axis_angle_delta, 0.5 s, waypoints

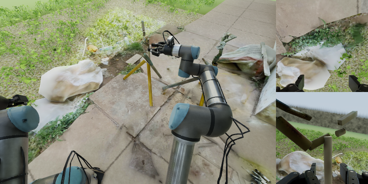R 833 78 456, 34 92 -21, 94 -31 16, 52. L 191 615 445, 36 38 -85, -74 67 -1, 88. Camera 4 -19 945, 63 15 -76, 23 -97 0

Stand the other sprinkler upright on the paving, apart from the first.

right position: -0.4 -1.5 0.3; rotation: 0.06 0.82 -0.56 0.1; gripper: 5.2
left position: 0.0 0.0 0.0; rotation: -0.89 -0.39 0.24 0.1
